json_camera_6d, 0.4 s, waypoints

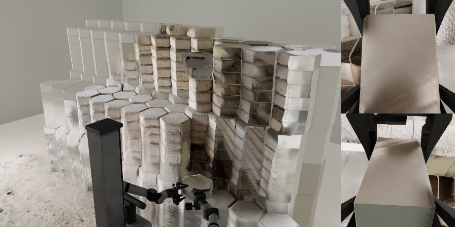R 155 525 2020, -40 -29 87, -7 -94 -34, 74. L 107 510 2063, 98 -10 16, 3 93 36, 74. Base. Camera 1740, 0 -94 -34
{"right": {"position": [0.155, 0.525, 2.020], "rotation": [-0.914, 0.195, -0.355, -0.068, -0.938, -0.340], "gripper": 0.074}, "left": {"position": [0.107, 0.510, 2.063], "rotation": [0.187, 0.348, -0.919, 0.033, 0.932, 0.360], "gripper": 0.074}, "base": [0.000, 0.000, 0.000]}

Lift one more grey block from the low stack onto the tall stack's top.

{"right": {"position": [0.155, 0.504, 2.012], "rotation": [-0.910, 0.240, -0.339, -0.101, -0.920, -0.379], "gripper": 0.033}, "left": {"position": [0.106, 0.489, 2.056], "rotation": [0.191, 0.385, -0.903, 0.066, 0.913, 0.403], "gripper": 0.032}, "base": [0.000, 0.000, 0.000]}
